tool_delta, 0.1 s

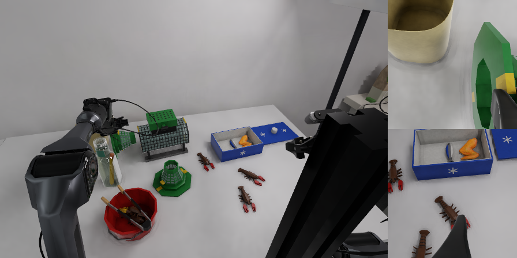R 307 406 464, -21 63 75, 97 5 24, 74. L -312 494 638, -21 79 58, 94 1 34, 6. Camera 650, 0 60 80, 100 0 0

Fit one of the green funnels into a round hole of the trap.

R494507499496502496501 L495533503498496501494
